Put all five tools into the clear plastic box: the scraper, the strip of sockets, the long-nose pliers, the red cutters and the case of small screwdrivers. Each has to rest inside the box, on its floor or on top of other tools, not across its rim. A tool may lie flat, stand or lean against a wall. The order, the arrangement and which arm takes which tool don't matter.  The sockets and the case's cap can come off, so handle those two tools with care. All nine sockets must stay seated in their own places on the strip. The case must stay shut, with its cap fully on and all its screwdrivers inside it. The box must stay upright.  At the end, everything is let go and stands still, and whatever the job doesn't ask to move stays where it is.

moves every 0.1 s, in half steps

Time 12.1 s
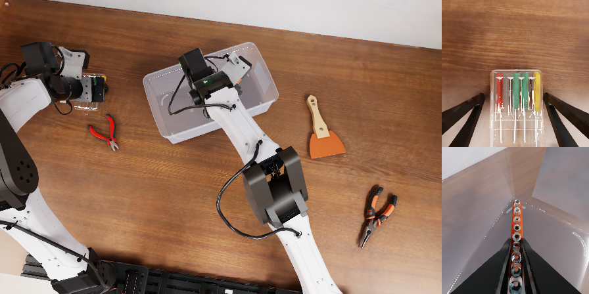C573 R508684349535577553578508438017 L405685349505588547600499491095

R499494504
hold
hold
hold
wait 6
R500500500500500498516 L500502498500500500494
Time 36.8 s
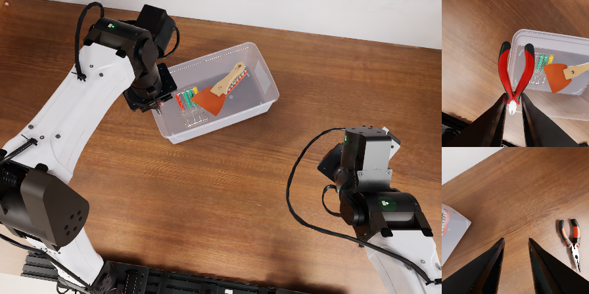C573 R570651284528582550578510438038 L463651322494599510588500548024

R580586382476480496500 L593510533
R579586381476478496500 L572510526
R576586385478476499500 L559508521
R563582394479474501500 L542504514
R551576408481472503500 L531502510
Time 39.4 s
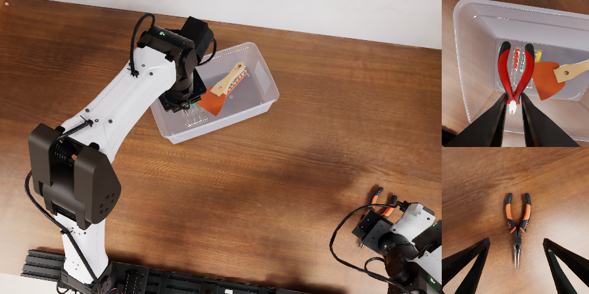C573 R595674252526587542585501447085 L475664325493599510588501548024

R503542503498506501500 L493552486
R503544505498506501500 L493552486
R505542505498506501500 L493552486
R503536505497506503500 L493544488
R503528503495506503500 L491540485
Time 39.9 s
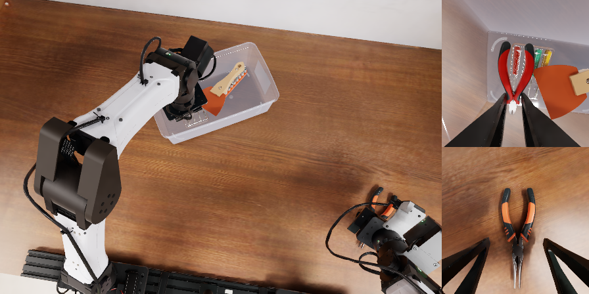C573 R596683253525587542584502446085 L475675325494599512588500547024

R508518508496504501500 L496530493
R517512516 L498526500
R515504514 L496522499
R515494514 L498516500
R512490511 L500504502
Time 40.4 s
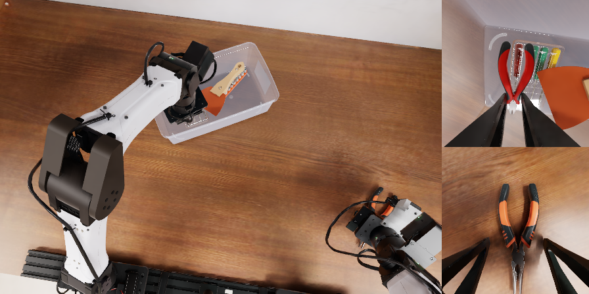C573 R596686254524588540584502446085 L475678325493599510588501547024

R512490511
R512490511
R512490511
R512490509
R511492507
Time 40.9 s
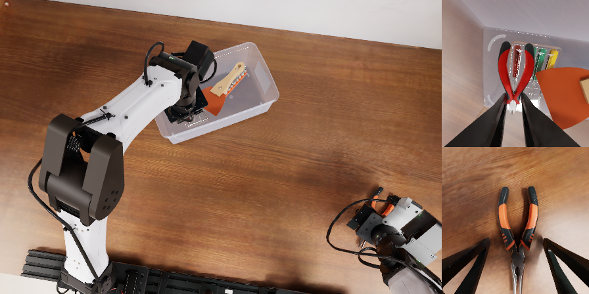C573 R597685255525588540583501445085 L475678325494599511588500547024

R507494504
R503496503
hold
hold
L497500497
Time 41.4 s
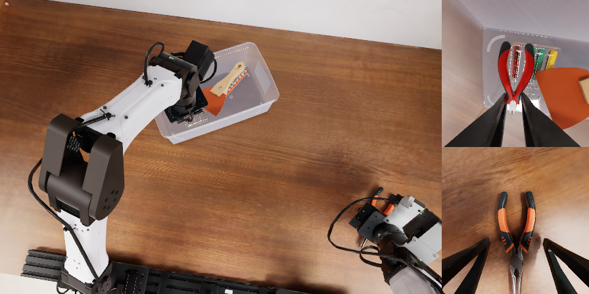C573 R598685256526588540583501444085 L475678325494599511588501547024

L497500497
L497500497
hold
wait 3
R500500500502500500460 L500498500500500500515
R500500500502500500460 L500498500500500500515
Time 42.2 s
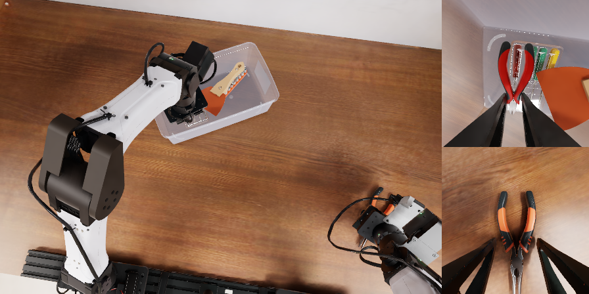C573 R598685256526588540583501444056 L475679325493599511588501547031

R498500500500500500460 L500498500500500500513
R500500500500500500460
R500500498500500500460
R500500498500500500460
R499500498500500500460
R498500500
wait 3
R503486505 L504486509
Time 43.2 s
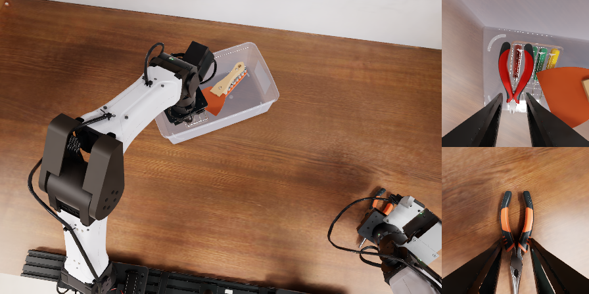C573 R598685256526588540583501444042 L475679325493599510588501547037

R508470510 L508472518
R497440522 L510448525506502499500
R488412534505500495490 L510434525510504500500
R458386562511484488490 L494422507514510503500
R433378580514470487490 L487400503519514505500
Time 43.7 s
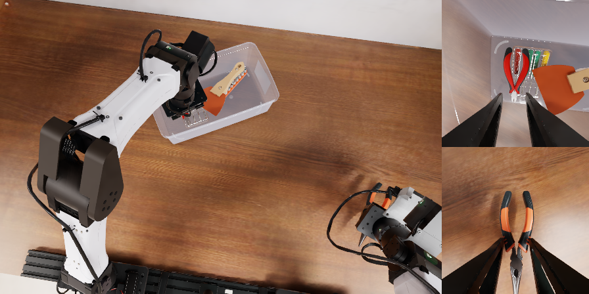C573 R590673259521590539587501451042 L475670326491599511589503545037

R411380587512454486490 L475380494528518505500
R405384586512448486490 L465378485529522507500
R398398590512442484490 L451406472524522510500
R388408594514436485490 L446430470522520512500
R379436598512428486490 L437458470520520511500
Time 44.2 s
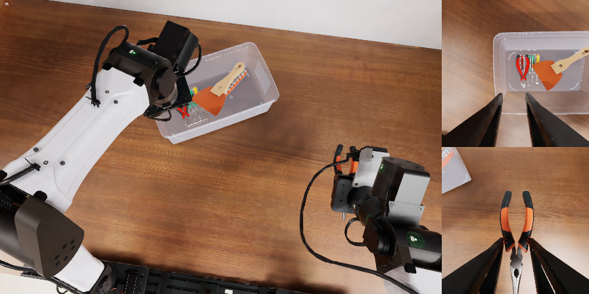C573 R566653277507586551600496492042 L468649320491595529594499533037

R375460599510422486490 L427470472520518511500
R370480600512416486490 L413486468520518511500
R363482604515410487490 L406496465520520511500
R357484605517406490490 L413512462516520510500
R351486604516402492490 L422520464514520510500
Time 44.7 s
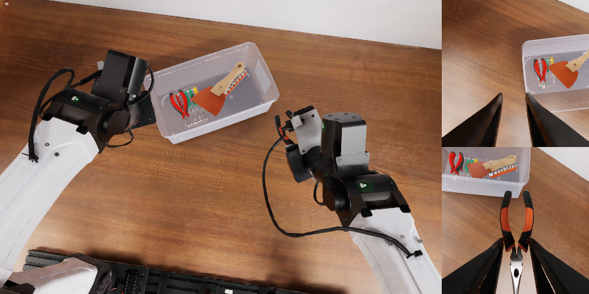C573 R540652297485584553589488544042 L450647314491589544597498524037

R347486603517402496490 L447524473509518506500
R343486602519402498490 L464524479503514505500
R341484601520402501490 L486516490502512500500
R340484599522404503490 L497510497500508498500
R339488592519408507490 L502504500501506496500
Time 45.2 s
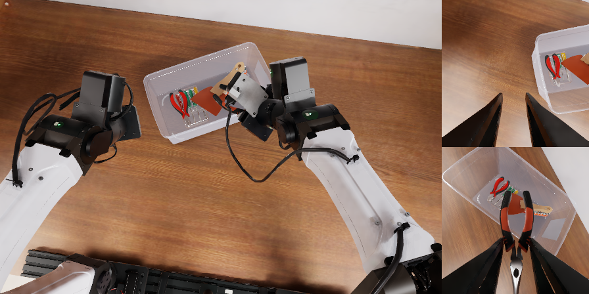C573 R511652319459581542550481585042 L443651310490588547598502517037

R338490590518412509490
R350490581516424510490
R363490573516432510490
R390488553514448510490
R411488542514460512490
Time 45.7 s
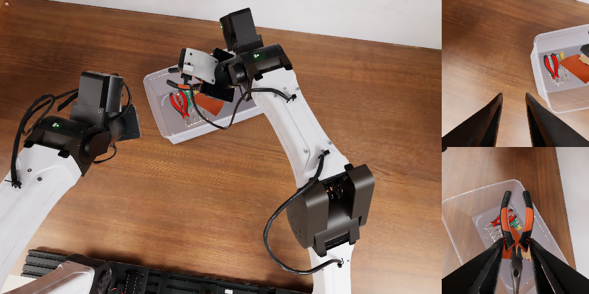C573 R486652336444578526513477596042 L444651310492588548599500516037

R444490519510474511490
R467492510508482510490
R480494499502488509490
R482496498501490506490
R484502498501492506490
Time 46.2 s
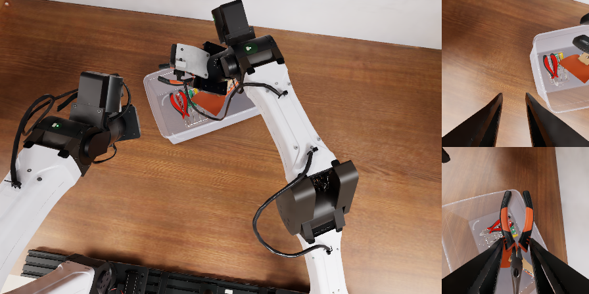C573 R483651338441577525508474596042 L444651310493588548599500516037

R484504498501492506490
R486506499499494506490
R490504498499496504490
R492500498
R496494499
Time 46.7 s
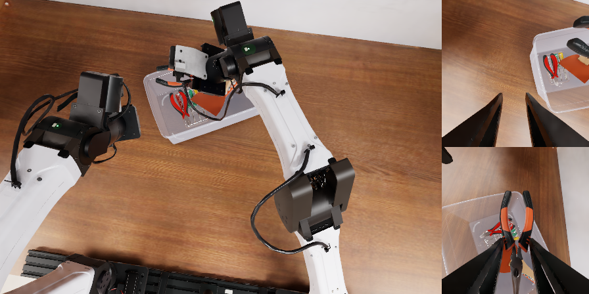C573 R481652338438575523506475597042 L444651310493588548599500516037

R498494500
R500496500
R500496500
R500496500
hold
hold
R502496500
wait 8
R503520495498500500490
R507544489497500497490
R508582483487500493490
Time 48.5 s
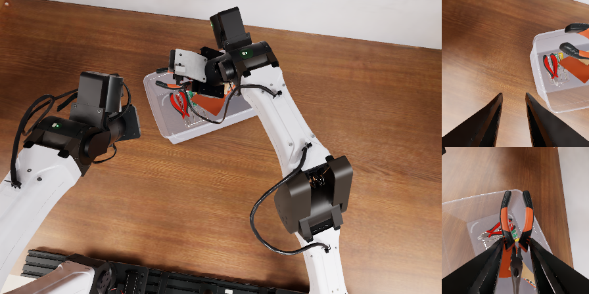C573 R481657337438576522505476597042 L444651310493588548599500516037

R508598485484500490490
R505586495487500493490
R504602493485500492490
R501602496485500492490
R500590500487500493490
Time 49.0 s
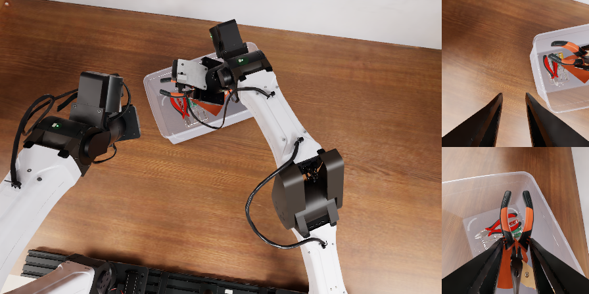C573 R481667337440578519505480598042 L444651310493588548599500516037

R500566500491500494490
R499540504495500495490
R499520504
R497516503
R500522500
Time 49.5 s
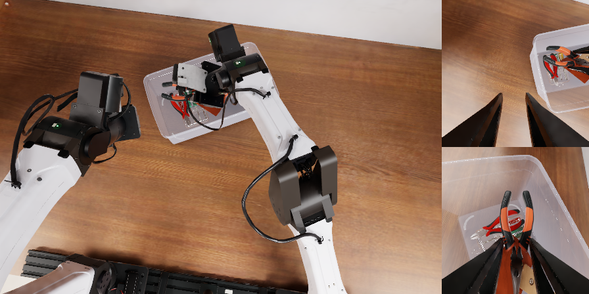C573 R481671337441579518505482598042 L444651310493588548599500516037

R500522500
R500522498
R500518498
R500510498
hold
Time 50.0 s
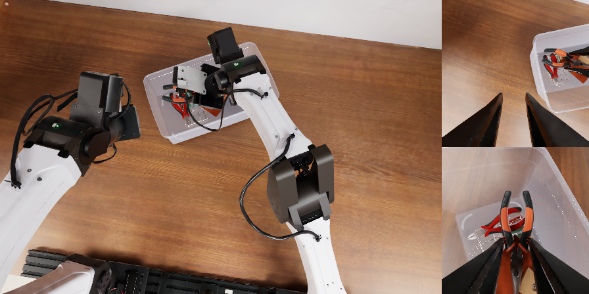C573 R481674337442580516504483598042 L444651310493588548599500516037

hold
hold
R500498500500500502517
R500498500500500502517
R500500500500500502515
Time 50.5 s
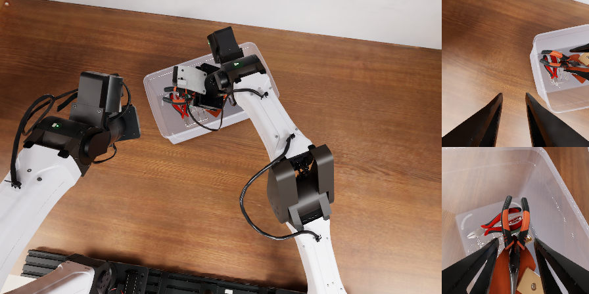C573 R481673337442580517504483598057 L444651310492588548599500516037

hold
hold
hold
R503486497
R506470493498502501500
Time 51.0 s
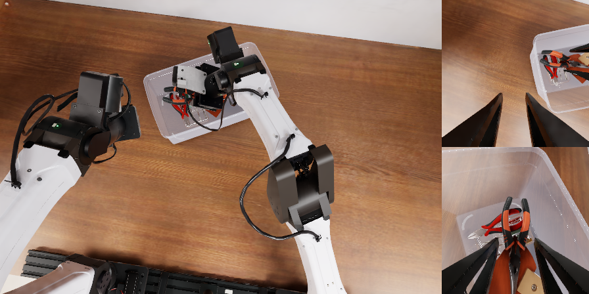C573 R480673337442580516504483599057 L444651310492588548599500516037

R512436484496508501500
R516402477495512503500
R526368461497518505500
R537348443496524509500
R552376414492528508500
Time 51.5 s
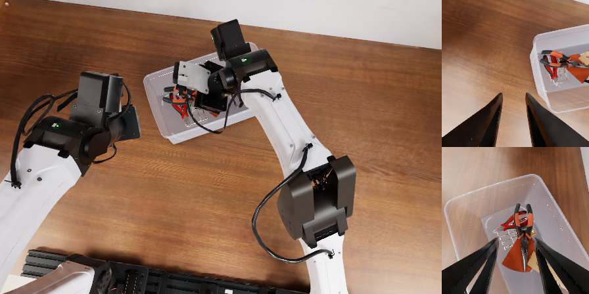C573 R484658328441580515510488599057 L444651310492588548599500516037

R565416396487530509500
R576460383482532508500
R581482378479532509500
R574484384482528508500
R565478394484524508500
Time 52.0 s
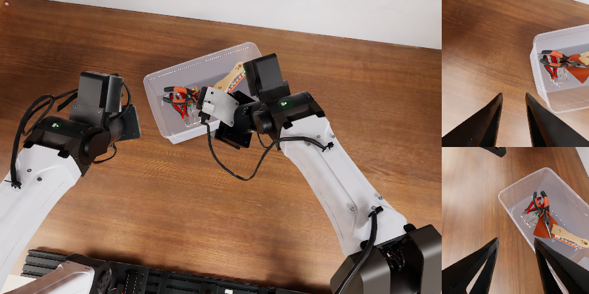C573 R497651305441578518526497597057 L444651310492588548599500516037

R549474419490520508500
R540478438492516506500
R526488463495512503500
R518496478496508501500
R512500486496506501500
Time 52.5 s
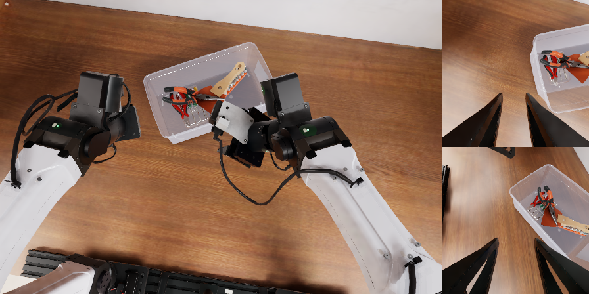C573 R502647297440577520531500595057 L444651310492588548599500516037

R511502488496506501500
R511502488496506501500
R511502488496506501500
R510498492
R505494495
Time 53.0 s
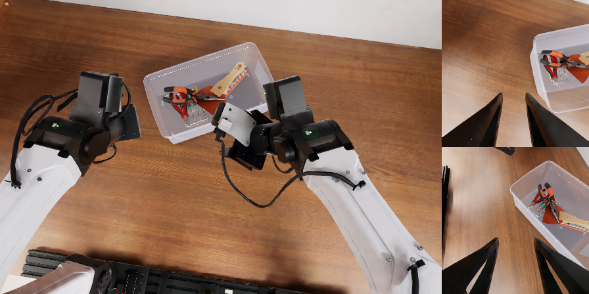C573 R503647296440577520533502594057 L444651310492588548599500516037

R503496497
hold
hold
hold
hold
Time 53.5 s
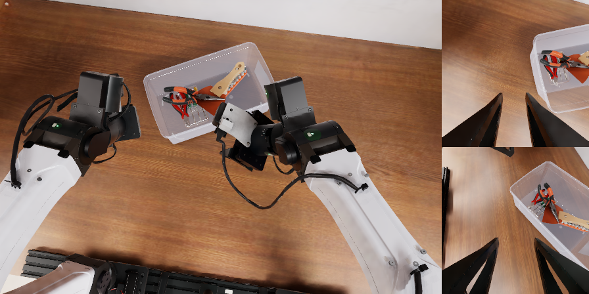C573 R503647295440577520534502594057 L444651310492588548599500516037

hold
hold
hold
hold
hold
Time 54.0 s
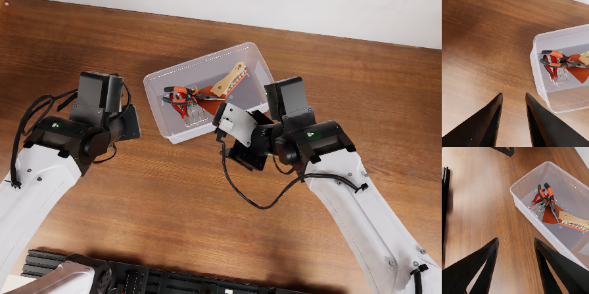C573 R503647295440577520534502594057 L444651310492588548599500516037

hold
hold
hold
hold
hold
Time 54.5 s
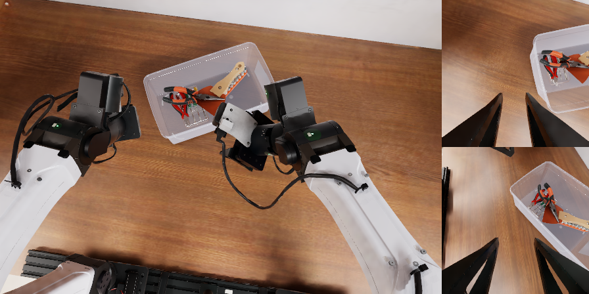C573 R503647295440577520534502594057 L444651310492588548599500516037

done
